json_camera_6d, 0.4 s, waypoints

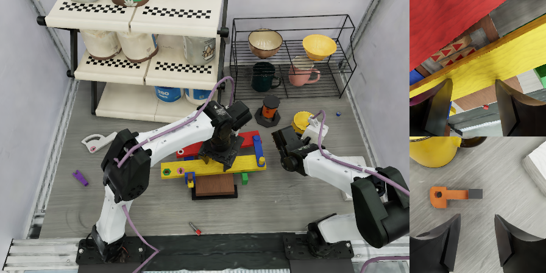R 331 75 1007, 54 -13 83, 77 47 -43, 45. L 40 81 951, 10 38 92, 90 36 -24, 57. Camera 953, -1 -53 -85
{"right": {"position": [0.331, 0.075, 1.007], "rotation": [0.333, -0.873, -0.356, 0.771, 0.469, -0.431], "gripper": 0.045}, "left": {"position": [0.040, 0.081, 0.951], "rotation": [0.425, -0.852, 0.304, 0.900, 0.362, -0.243], "gripper": 0.057}}

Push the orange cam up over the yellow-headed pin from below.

{"right": {"position": [0.357, 0.095, 0.982], "rotation": [0.034, -0.977, 0.211, 0.962, -0.026, -0.272], "gripper": 0.045}, "left": {"position": [0.043, 0.087, 0.957], "rotation": [0.426, -0.847, 0.319, 0.899, 0.358, -0.250], "gripper": 0.056}}
